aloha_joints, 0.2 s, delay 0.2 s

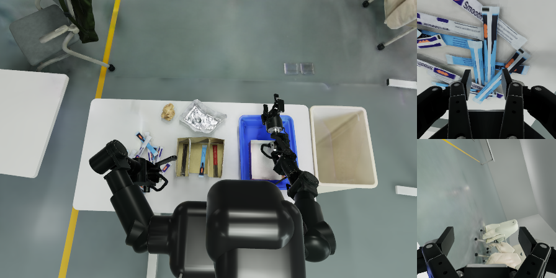R joints 42 -1 34 26 -9 1 30, 597 -214 208, 99 6 -14, 16 -35 92, 87. L joints -75 30 49 -102 -67 42 -17, 222 358 90, 11 31 -94, -99 -3 -13, 42. Camera 34 57 1351, 30 1 -95, 4 -100 0
[-1.305, 0.528, 0.847, -1.786, -1.168, 0.734, -0.293, 0.49, 0.738, -0.016, 0.600, 0.448, -0.151, 0.012, 0.517, 1.00]

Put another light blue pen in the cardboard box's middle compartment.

[-1.297, 0.529, 0.866, -1.781, -1.202, 0.713, -0.332, 0.49, 0.738, -0.016, 0.600, 0.448, -0.151, 0.012, 0.517, 1.00]
